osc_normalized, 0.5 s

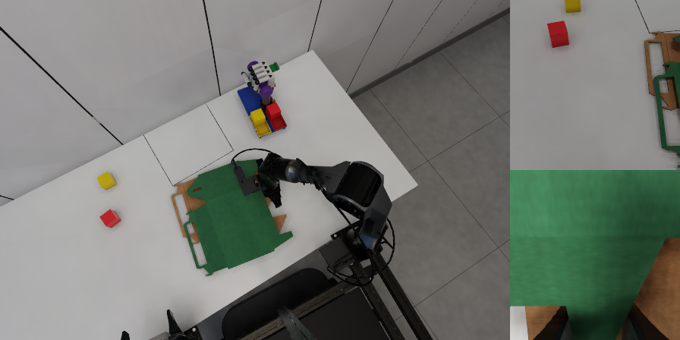R 289 -153 34, 2 1 -100, 99 -16 1, 25. L 102 291 247, 84 -7 -54, -10 -99 -3, 100. Camera 79 19 1038, 27 -16 -95, -51 -86 0

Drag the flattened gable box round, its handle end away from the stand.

[0.095, 0.008, 0.001, -0.002, -0.002, 0.165, 0.63, 0.000, 0.000, 0.000, 0.000, 0.000, 0.000, -1.00]
